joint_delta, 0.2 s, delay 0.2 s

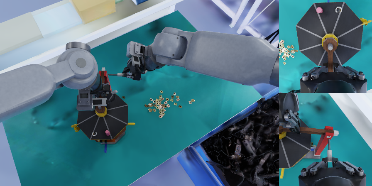R joints 55 65 -98 87 76 -23 -29, 587 26 243, 29 48 -83, 96 -12 27, 11. L joints -56 -52 90 -102 10 -31 59, 509 116 234, 23 -3 -97, 10 99 0, 12. Camera 167 11 906, 45 -5 -89, -12 -99 0

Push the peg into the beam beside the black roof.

R499503500498494507497489 L499502500497498500502488
